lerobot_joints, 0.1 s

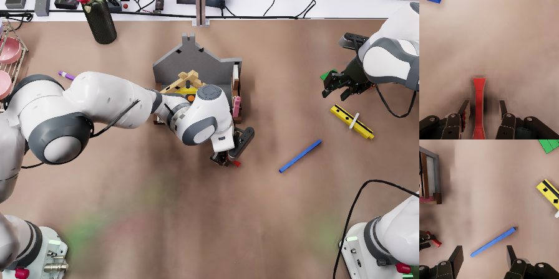R joints 38 -24 -28 -146 4 127 9, 409 -405 260, 0 25 -97, 2 -97 -25, 61. L joints -45 42 -18 -101 -5 148 74, 300 -88 22, -17 -21 -96, -79 61 1, 42. Camera -188 0 1147, 45 -2 -89, -1 -100 1
{"right_j1.pos": 38.2, "right_j2.pos": -24.3, "right_j3.pos": -27.9, "right_j4.pos": -145.7, "right_j5.pos": 4.0, "right_j6.pos": 127.2, "right_j7.pos": 9.0, "right_grip.pos": 69, "left_j1.pos": -45.4, "left_j2.pos": 41.9, "left_j3.pos": -17.9, "left_j4.pos": -101.5, "left_j5.pos": -4.9, "left_j6.pos": 147.7, "left_j7.pos": 73.6, "left_grip.pos": 48}

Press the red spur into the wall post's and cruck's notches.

{"right_j1.pos": 38.2, "right_j2.pos": -24.3, "right_j3.pos": -27.8, "right_j4.pos": -145.7, "right_j5.pos": 4.0, "right_j6.pos": 127.2, "right_j7.pos": 9.0, "right_grip.pos": 69, "left_j1.pos": -46.1, "left_j2.pos": 43.2, "left_j3.pos": -17.3, "left_j4.pos": -99.6, "left_j5.pos": -4.2, "left_j6.pos": 147.4, "left_j7.pos": 73.3, "left_grip.pos": 49}
